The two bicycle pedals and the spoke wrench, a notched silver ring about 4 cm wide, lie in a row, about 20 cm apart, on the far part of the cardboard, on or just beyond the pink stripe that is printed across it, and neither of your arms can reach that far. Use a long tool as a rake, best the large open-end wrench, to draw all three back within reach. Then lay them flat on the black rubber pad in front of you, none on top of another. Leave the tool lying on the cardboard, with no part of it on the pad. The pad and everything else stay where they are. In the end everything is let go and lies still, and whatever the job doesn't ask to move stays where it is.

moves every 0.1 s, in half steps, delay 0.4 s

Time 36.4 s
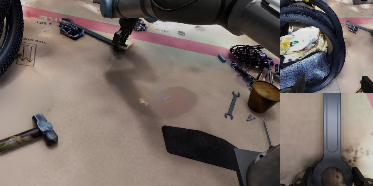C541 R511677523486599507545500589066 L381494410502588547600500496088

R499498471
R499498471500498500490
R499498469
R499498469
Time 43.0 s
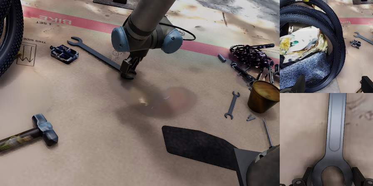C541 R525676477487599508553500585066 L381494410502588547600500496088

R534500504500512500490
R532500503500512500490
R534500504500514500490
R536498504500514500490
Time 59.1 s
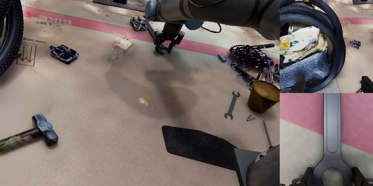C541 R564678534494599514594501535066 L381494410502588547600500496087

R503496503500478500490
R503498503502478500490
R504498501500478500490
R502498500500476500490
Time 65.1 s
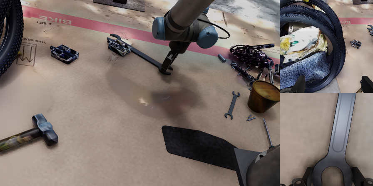C541 R564678496486599506543501590066 L381494410502588547600500496087

R496494501
R496494501
R495492503
R495492503
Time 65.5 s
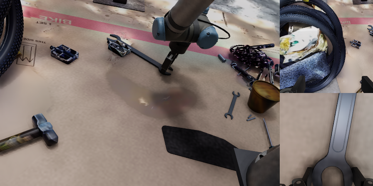C541 R564677495486599506543501590066 L381494410502588547600500496087

R497492505
R497494505
R497494503
R499496504
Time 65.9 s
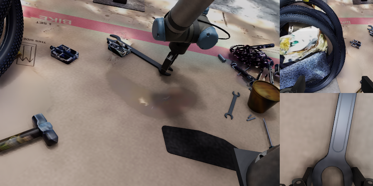C541 R564677495486599506543501590066 L381494410502588547600500496087

hold
hold
hold
hold
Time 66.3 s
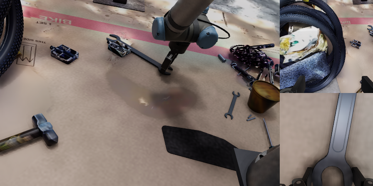C541 R563677495485599506543501590066 L381494410502588547600500496087

R511502498500504500490
R521502497500508500490
R532502495500512498490
R534500496500512498490
R534498496500514500490
R534498496500514500490
R534498496502514500490
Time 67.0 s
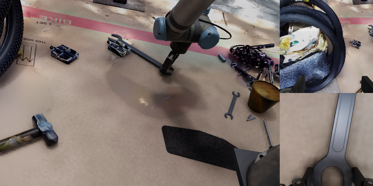C541 R566677495486599507547501589066 L381494410502588547600500496087

R533498498502512500490
R534498496500512500490
R532498495500512500490
R532498495500514500490
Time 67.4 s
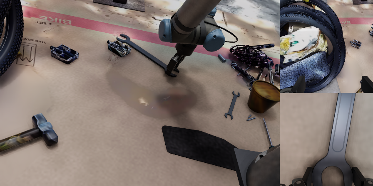C541 R572677494487599508554500584066 L381494410502588547600500496087

R534500496500514500490
R533498498500512500490
R534498496500512498490
R532498495500512500490
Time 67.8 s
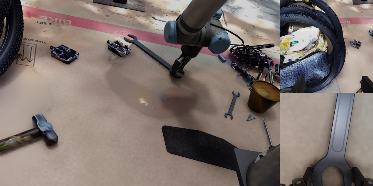C541 R578677493487599509560500580066 L381494410502588547600500496087

R532500495500514500490
R531500497500512500490
R531500497500512500490
R531498497500512500490
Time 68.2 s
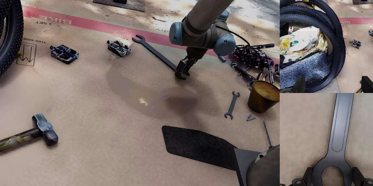C541 R584677492488599510566500575066 L381494410502588547600500496087

R531498497500514500490
R531498497500512498490
R531498497500512498490
R531498497500512500490
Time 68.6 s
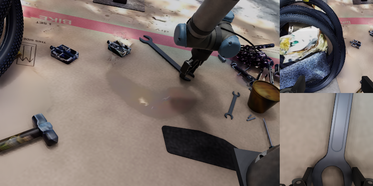C541 R589677492488599511572501570066 L381494410502588547600500496087

R531498499500514500490
R531500499500512500490
R529500499502512500490
R529500499502512500490
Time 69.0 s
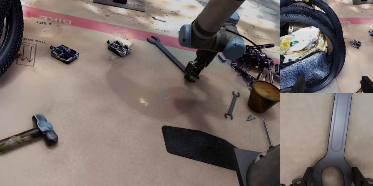C541 R595677491490599511577500564066 L381494410502588547600500496087

R529500499500514500490
R529500499498514500490
R529500499500512500490
R527500500500512500490
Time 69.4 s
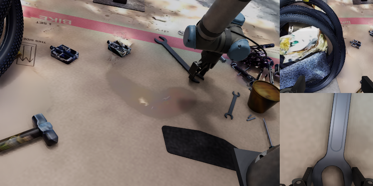C541 R600677491490599513581500558066 L381494410502588547600500496087

R526500502500512500490
R526502502500514500490
R529502501500514500490
R526504502500514500490
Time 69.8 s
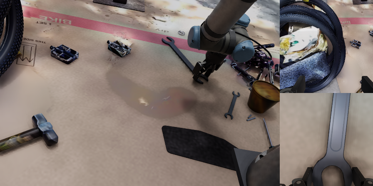C541 R605677491491599513586501552066 L381494410502588547600500496087

R526504504498514500490
R524506504498512500490
R526504504499514498490
R523504506500514500490
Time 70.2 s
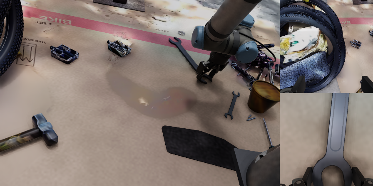C541 R610676492492599514590501544066 L381494410502588547600500496087

R522504509500514500490
R520506513500512500490
R517504514498514500490
R517504516498514500490
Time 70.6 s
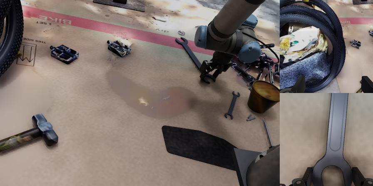C541 R614676493494599514593500536066 L381494410502588547600500496087

R516504520500514500490
R511506523500512500490
R508504527500512500490
R506504528498512500490
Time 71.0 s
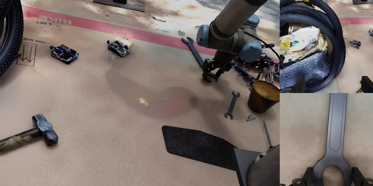C541 R617676496495599515596501528066 L381494410502588547600500496087

R503504530498510500490
R499506529498508500490
R497506528500506500490
R496506528
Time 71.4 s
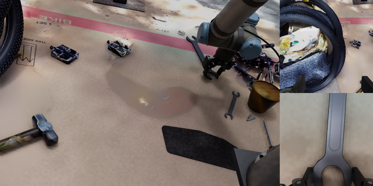C541 R618676502496599515598501521066 L381494410502588547600500496087

R495504530500504500490
R493504529
R493504529498504500490
R492506527
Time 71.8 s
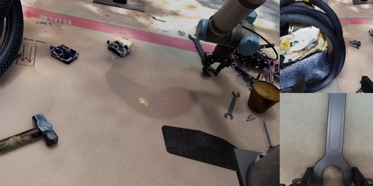C541 R618676507497599515599501517066 L381494410502588547600500496087

R492506527
R494506517
R494504515
R494504515
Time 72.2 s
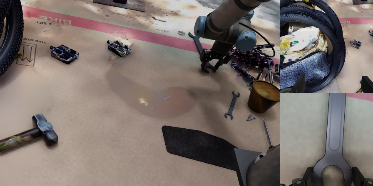C541 R617676513497599515599501515066 L381494410502588547600500496087

R494504517500502500490
R496506516
R497506514
R497506514
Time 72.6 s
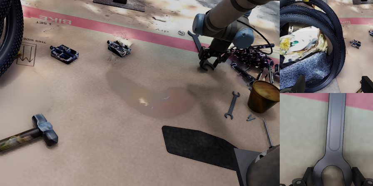C541 R616676517497599515599501515066 L381494410502588547600500496087

R495504511
R496504507
R497504505
R497506505
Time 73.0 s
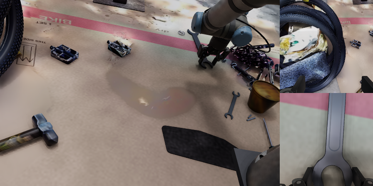C541 R616676520497599515599501514066 L381494410502588547600500496087

R496506507
R498506508
R499504506
R499504506
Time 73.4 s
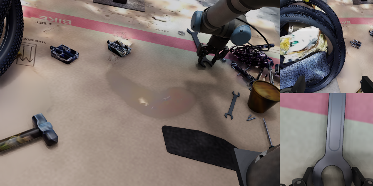C541 R615676522497599515599501514066 L381494410502588547600500496087

R497504503
R497506503
R498506501
R498506501
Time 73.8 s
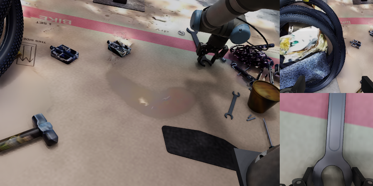C541 R615676524497599515599501514066 L381494410502588547600500496087

R498504501
R497504503500498500490
R497504503
R497506503
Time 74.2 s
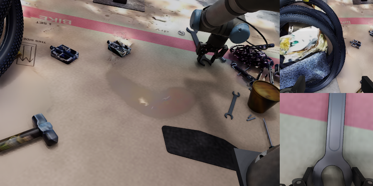C541 R615676525497599515599501514066 L381494410502588547600500496087

R497506503
R497506503
R497504503
R498506501
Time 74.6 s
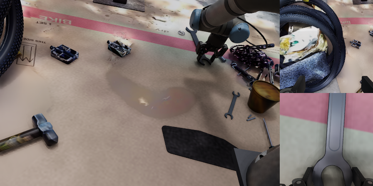C541 R615676526497599516599501515066 L381494410502588547600500496087

R498506500
R499506498
R499504498
R499504498
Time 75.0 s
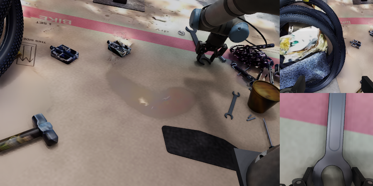C541 R614676527497599516599501515066 L381494410502588547600500496087

R499504498
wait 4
R499500496500494500490
R498500491500488500490
R498498489500484500490
R498494489500484500490
R500494490500484500490
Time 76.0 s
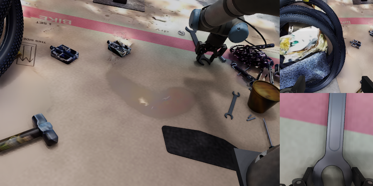C541 R614677526497599515599501516066 L381494410502588547600500496087

R500494490500484500490
R506494493500482500490
R508494494500480500490
R510494494500480500490
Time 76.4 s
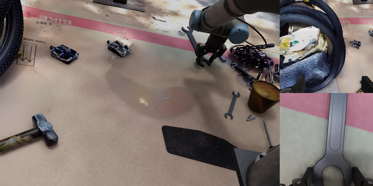C541 R614677524495599514597501526066 L381494410502588547600500496087

R510494492502480500490
R510494492502478500490
R512494493502478500490
R512494495500478498490
